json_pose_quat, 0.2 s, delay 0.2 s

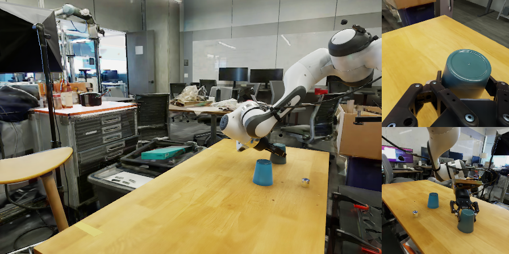R 454 -335 46, -54 -68 -49, -78 62 0, 68. Camera 249 816 400, 50 -84 -21, -86 -51 0
{"arm": {"position": [0.454, -0.335, 0.046], "rotation": [0.457, 0.374, -0.776, 0.221], "gripper": 0.068}}

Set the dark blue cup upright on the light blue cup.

{"arm": {"position": [0.454, -0.330, 0.080], "rotation": [0.328, 0.407, -0.838, 0.157], "gripper": 0.028}}
